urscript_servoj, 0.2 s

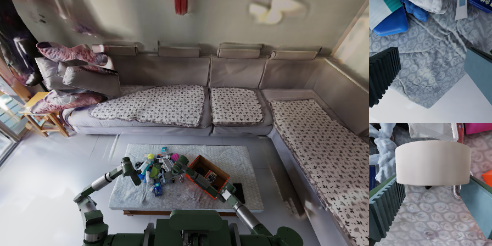R joints 152 -111 -139 -61 27 101 35, 472 103 97, 27 10 -96, 37 -93 1, 57. L joints -126 -54 137 -125 -55 112 -11, 416 363 150, 4 -3 -100, -80 -60 -1, 68. Camera -75 43 1275, 68 -1 -73, 1 -100 2
servoj([2.6522, -1.9373, -2.4248, -1.0670, 0.4639, 1.7589, 0.6108]) # right
rq_move(86) # right
servoj([-2.1939, -0.9370, 2.3906, -2.1794, -0.9554, 1.9552, -0.1874]) # left
rq_move(54) # left

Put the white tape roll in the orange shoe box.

servoj([2.6679, -1.9413, -2.4115, -1.0776, 0.4728, 1.7820, 0.6099]) # right
rq_move(116) # right
rq_move(51) # left
